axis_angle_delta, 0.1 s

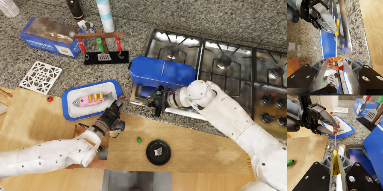R 472 -49 59, 10 74 -67, 99 -12 0, 11. L 479 56 76, 85 -44 -30, -23 20 -95, 38. Camera 174 -56 849, 40 2 -92, 5 -100 0

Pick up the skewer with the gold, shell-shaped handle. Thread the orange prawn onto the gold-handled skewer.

right position: 0.0 0.0 0.0; rotation: -0.14 -0.52 -0.84 0.1; gripper: 0.0
left position: -0.1 -0.6 -0.1; rotation: -0.55 0.67 -0.50 0.2; gripper: 2.7
